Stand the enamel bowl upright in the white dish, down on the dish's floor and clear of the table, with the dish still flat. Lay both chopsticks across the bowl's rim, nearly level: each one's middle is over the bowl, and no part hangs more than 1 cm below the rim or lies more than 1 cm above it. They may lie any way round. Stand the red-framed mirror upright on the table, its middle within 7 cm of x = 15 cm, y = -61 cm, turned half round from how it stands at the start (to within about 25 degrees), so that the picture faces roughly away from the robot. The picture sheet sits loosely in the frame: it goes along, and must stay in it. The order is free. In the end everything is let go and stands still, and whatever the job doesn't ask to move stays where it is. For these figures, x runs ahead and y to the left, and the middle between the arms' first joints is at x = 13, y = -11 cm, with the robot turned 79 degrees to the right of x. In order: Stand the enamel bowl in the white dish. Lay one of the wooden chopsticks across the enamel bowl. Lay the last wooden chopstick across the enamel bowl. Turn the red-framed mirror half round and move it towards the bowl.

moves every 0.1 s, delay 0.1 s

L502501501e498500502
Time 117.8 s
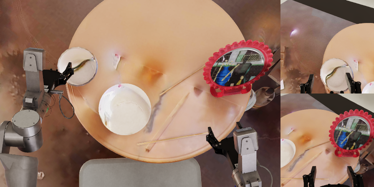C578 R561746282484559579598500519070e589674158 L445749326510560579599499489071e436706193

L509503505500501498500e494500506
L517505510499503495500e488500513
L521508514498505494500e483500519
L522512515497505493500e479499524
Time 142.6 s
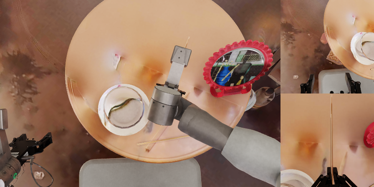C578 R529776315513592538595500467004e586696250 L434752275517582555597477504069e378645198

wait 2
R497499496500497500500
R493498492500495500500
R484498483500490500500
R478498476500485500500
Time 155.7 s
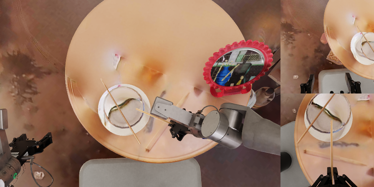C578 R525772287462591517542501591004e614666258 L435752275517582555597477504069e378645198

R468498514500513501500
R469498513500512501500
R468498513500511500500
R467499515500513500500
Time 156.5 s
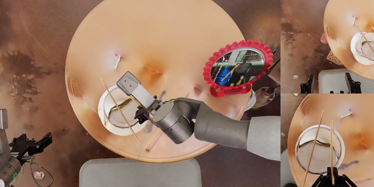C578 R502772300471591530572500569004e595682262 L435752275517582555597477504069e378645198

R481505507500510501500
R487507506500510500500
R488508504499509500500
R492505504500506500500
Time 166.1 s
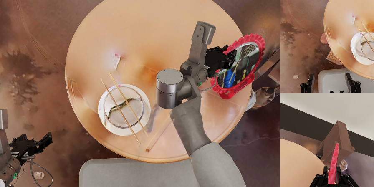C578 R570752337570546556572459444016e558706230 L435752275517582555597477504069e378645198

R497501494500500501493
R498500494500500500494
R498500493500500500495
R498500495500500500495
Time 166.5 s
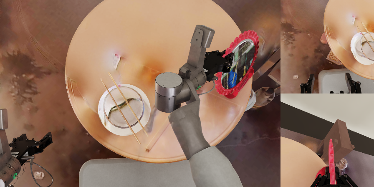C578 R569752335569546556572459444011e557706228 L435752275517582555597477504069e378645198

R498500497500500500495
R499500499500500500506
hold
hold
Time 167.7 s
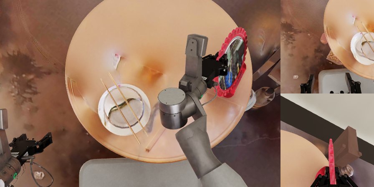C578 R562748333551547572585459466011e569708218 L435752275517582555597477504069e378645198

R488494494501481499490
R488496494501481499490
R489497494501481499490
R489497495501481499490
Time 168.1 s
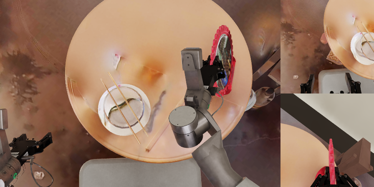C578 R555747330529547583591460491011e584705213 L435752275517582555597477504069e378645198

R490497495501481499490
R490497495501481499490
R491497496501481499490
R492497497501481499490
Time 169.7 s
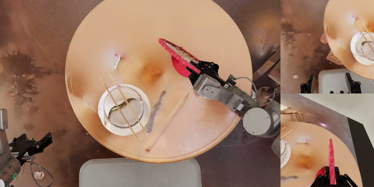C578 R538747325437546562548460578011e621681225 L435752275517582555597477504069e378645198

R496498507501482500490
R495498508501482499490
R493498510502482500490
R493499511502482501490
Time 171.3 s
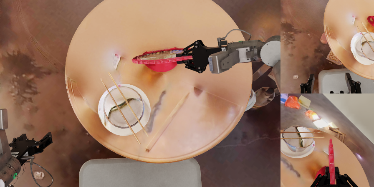C578 R530750330412546504483460590011e599683258 L435752275517582555597477504069e378645198

R500498502
R500498502
R499497501
R499497501
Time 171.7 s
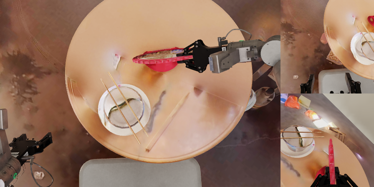C578 R530750330412546504483460590011e599683258 L435752275517582555597477504069e378645198

R499497501
R500498502
R500498502
R500498502
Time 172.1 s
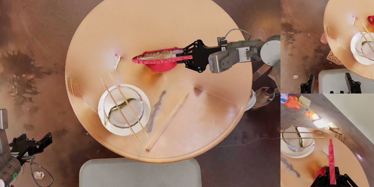C578 R530750330412547504483460590011e599683258 L435752275517582555597477504069e378645198

R499497501
R499497501
R500498501
R500498501
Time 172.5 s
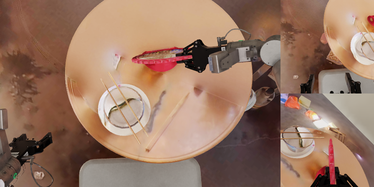C578 R530750330411546504483460590011e599683258 L435752275517582555597477504069e378645198

R500498501
R500499501
R501499501
R501499501
R501499501
R501499501
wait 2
R500501501
R500503501
R499504501
R498504501
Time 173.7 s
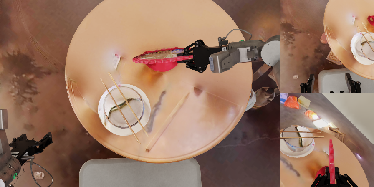C578 R531751331411546505484460590011e598683258 L435752275517582555597477504069e378645198

R499505500
R499505500
R499505500
R500500500
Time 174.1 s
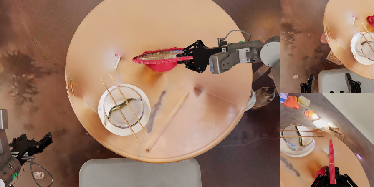C578 R530752331411546505484459590011e597684259 L435752275517582555597477504069e378645198

R500500500
hold
hold
hold
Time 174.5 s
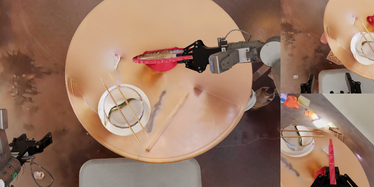C578 R531752331411546505484459590011e597684259 L435752275517582555597477504069e378645198

R500501500500500500538
R500501500500500500538
R500501499500500500530
R499500499500500500511
hold
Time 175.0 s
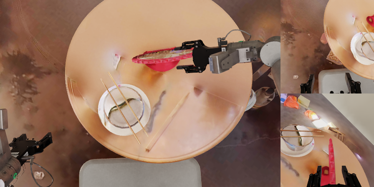C578 R530752331411545505484459590047e597684259 L435752275517582555597477504069e378645198

hold
R501502499
R501502499
R504498499
R506495498
R512488496
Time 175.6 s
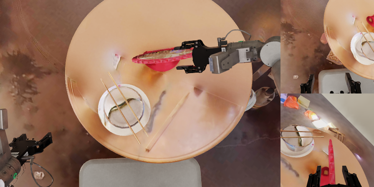C578 R531751331411545505484459590048e599683258 L435752275517582555597477504069e378645198

R516483493
R522476496500500500515
R524471498500499500515
R526465503500500499516
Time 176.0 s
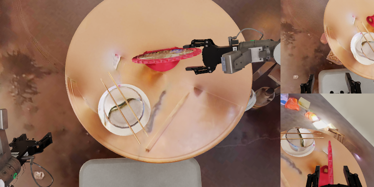C578 R539741329411545504484459590061e607679254 L435752275517582555597477504069e378645198

R526461506501500499508e525475498
R522466507501500500505e520476501
R519475505
R510487502
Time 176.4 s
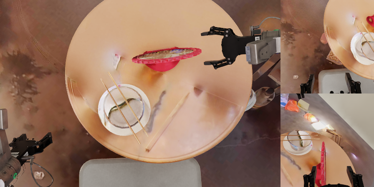C578 R547728331411545505484459590069e614672253 L435752275517582555597477504069e378645198

R503496501
hold
hold
hold
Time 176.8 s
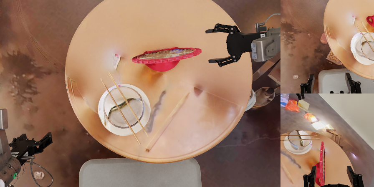C578 R549727331411545505484459590069e615671253 L435752275517582555597477504069e378645198

hold
hold
hold
hold
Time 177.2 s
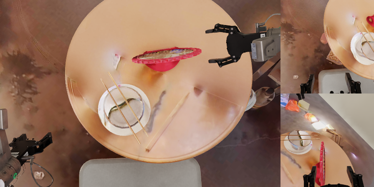C578 R548727331411545505484459590069e615671253 L435752275517582555597477504069e378645198

hold
hold
hold
hold
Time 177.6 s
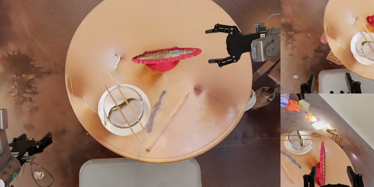C578 R548727331411545505484459590069e615671253 L435752275517582555597477504069e378645198

hold
hold
hold
hold
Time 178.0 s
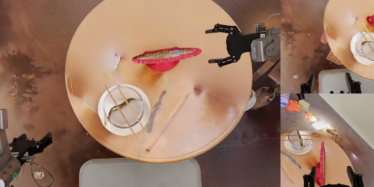C578 R548727331411545505484459590069e615671253 L435752275517582555597477504069e378645198

done
